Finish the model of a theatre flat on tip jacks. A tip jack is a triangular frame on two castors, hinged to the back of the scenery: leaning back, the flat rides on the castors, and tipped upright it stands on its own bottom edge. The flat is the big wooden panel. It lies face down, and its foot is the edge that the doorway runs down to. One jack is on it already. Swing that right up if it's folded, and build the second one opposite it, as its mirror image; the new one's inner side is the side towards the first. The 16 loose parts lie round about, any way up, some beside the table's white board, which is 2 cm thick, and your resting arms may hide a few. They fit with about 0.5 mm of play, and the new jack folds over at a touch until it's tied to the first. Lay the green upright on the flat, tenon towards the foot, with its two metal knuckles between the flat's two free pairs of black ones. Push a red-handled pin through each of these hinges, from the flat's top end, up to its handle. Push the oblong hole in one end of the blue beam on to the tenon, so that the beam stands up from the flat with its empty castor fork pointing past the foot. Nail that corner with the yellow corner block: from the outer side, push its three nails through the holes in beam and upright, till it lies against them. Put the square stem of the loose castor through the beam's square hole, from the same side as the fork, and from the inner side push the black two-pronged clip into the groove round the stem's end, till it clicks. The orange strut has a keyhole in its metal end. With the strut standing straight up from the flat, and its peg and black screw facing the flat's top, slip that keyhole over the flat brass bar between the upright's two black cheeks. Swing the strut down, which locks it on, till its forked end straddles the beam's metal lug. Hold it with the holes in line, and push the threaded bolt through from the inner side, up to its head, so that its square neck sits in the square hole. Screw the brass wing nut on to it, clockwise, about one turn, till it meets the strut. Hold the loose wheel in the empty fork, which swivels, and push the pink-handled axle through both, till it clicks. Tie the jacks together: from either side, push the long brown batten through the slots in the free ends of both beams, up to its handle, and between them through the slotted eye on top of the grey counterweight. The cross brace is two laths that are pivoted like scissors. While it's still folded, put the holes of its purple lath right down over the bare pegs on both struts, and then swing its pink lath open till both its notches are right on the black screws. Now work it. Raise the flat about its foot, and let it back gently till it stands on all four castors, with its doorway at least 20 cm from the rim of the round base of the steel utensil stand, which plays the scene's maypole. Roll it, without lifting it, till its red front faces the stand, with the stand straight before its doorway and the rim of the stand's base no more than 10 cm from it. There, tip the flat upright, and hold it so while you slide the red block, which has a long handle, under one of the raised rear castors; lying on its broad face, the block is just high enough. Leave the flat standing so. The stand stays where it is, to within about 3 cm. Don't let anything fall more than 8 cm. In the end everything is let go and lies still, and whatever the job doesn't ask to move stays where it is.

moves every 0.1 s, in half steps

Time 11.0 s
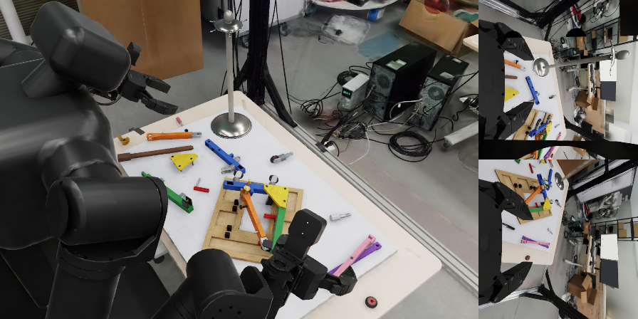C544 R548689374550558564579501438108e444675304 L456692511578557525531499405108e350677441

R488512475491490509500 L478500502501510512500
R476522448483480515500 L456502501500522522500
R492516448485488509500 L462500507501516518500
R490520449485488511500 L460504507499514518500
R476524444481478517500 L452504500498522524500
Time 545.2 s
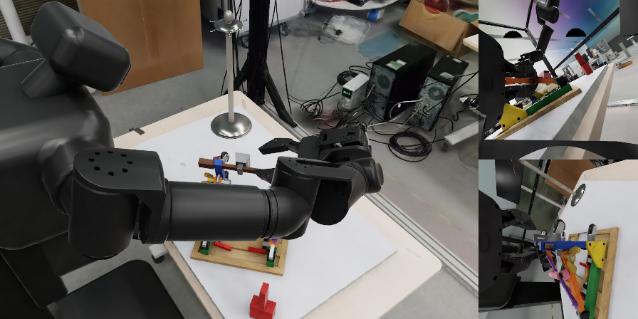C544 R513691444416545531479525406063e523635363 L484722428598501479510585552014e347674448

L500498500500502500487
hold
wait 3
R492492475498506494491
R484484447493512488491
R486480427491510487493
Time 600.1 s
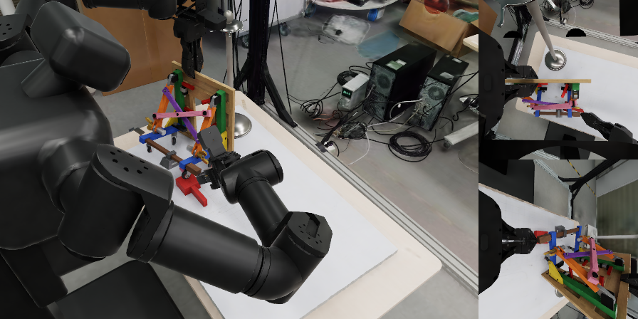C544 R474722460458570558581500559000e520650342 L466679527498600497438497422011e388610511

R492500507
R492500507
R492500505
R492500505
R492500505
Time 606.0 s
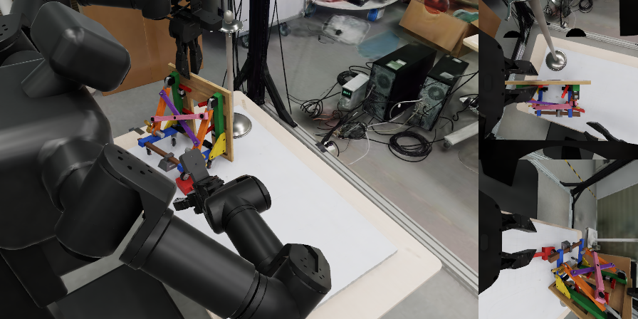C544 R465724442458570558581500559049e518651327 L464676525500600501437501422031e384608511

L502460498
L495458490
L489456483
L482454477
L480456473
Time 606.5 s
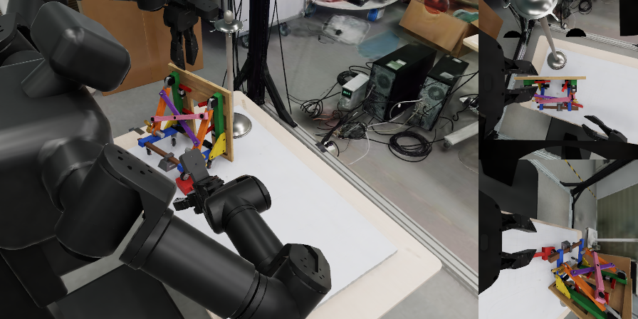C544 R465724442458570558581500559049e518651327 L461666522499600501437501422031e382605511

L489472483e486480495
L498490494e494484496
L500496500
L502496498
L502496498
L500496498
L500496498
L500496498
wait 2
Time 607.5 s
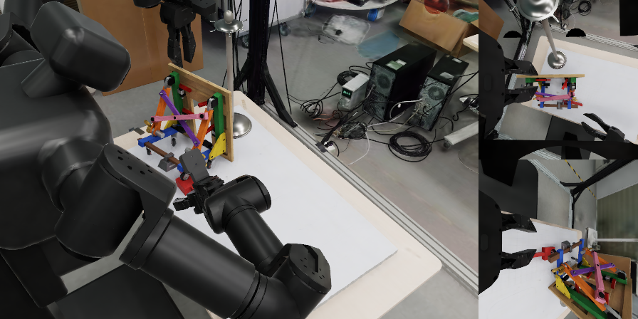C544 R465724442458570558581500559049e518651327 L460664520500600502437501422031e381603510

hold
hold
hold
hold
hold
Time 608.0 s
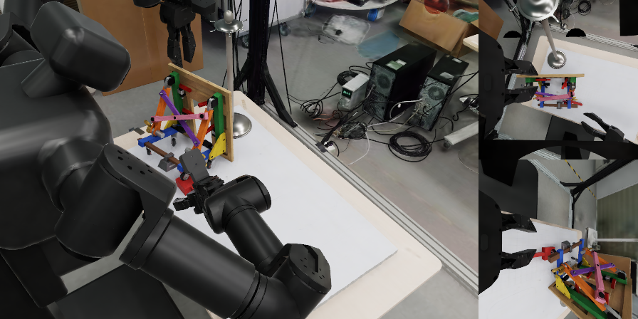C544 R465724442458570558581500559049e518651327 L460664520500600501437501422031e381603510

hold
hold
hold
hold
hold
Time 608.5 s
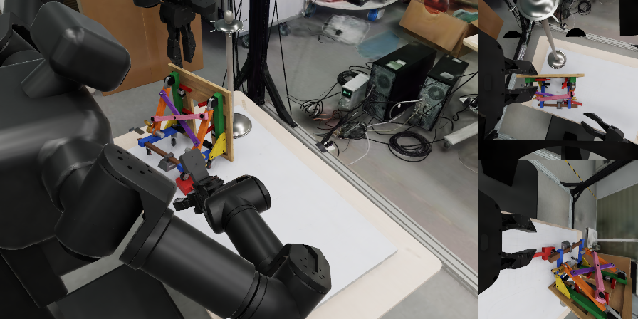C544 R465724442458570558581500559049e518651327 L460664520500600501437501422031e381603510

hold
hold
hold
hold
hold
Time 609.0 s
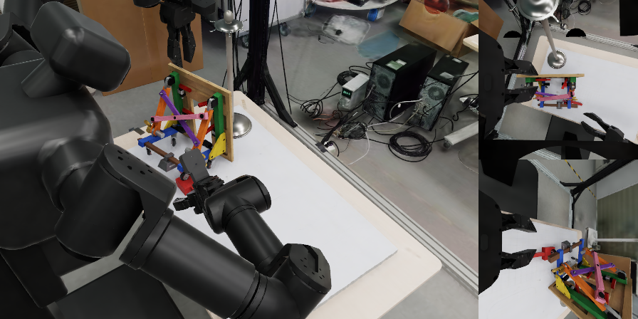C544 R465724442458570558581500559049e518651327 L460664520500600501437501422031e381603510

done
